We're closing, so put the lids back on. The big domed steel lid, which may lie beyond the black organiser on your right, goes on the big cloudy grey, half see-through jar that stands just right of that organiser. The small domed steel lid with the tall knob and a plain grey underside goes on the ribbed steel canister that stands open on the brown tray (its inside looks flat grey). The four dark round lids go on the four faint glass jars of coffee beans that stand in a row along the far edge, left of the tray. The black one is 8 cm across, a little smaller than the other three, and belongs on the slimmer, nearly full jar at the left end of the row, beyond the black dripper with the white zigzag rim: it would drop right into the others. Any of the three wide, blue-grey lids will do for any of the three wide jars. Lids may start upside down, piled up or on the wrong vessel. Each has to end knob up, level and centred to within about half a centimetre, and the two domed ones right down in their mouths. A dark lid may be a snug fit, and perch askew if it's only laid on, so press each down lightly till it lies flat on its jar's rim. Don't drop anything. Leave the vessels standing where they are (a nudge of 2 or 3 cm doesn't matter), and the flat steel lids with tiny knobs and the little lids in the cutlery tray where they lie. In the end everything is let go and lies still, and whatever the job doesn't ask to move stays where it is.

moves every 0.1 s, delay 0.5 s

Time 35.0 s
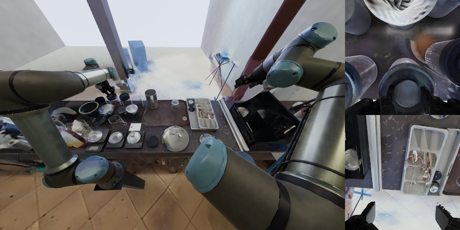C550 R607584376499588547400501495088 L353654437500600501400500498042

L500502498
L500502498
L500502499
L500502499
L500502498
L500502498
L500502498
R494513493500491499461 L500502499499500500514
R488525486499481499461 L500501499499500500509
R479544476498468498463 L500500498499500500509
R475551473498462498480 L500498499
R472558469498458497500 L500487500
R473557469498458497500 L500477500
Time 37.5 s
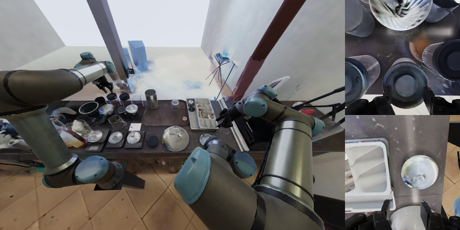C550 R580641344464593505494503400049 L353644437500600500400500498050

hold
hold
hold
hold
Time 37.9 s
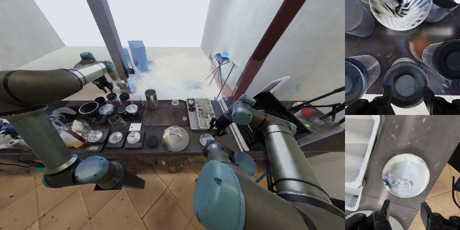C550 R573657336468594489534500406049 L353644437500600500400500498050

R500517499
R501534499
R501542499
R501536500
R500526500
R500520499
R500510500
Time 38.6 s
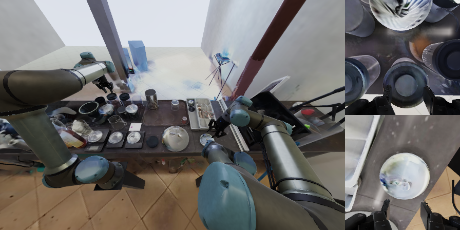C550 R573661335469594487537500407049 L353644437500600500400500498050

R500505500
R500500500500500500460
R500500500500500500460
R499500500500500500460
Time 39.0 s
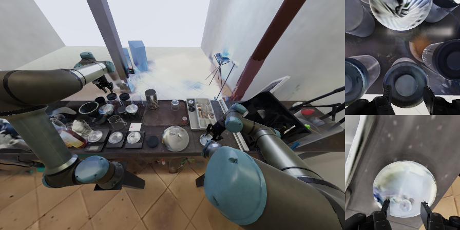C550 R573674335469594487537500407049 L353644437500600500400500498050

R500500500500500500470
R500497499500500500482
R501499500500500500482
R500498499500500500482
